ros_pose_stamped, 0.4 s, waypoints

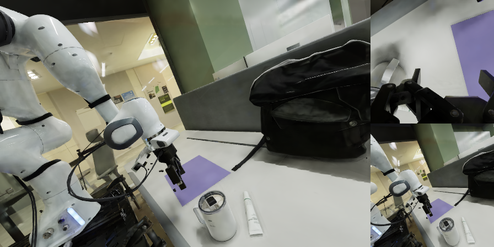R 359 -208 118, 11 -3 -99, 52 86 3, 88. Camera 191 -698 419, 47 86 -19, 77 -51 -38
pose: {position: {x: 0.3589, y: -0.2078, z: 0.1182}, orientation: {x: 0.268, y: 0.962, z: 0.000, w: 0.056}}
gripper: {position: 0.0880}

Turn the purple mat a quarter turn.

pose: {position: {x: 0.3746, y: -0.1797, z: 0.0312}, orientation: {x: 0.095, y: 0.995, z: 0.030, w: 0.002}}
gripper: {position: 0.0884}
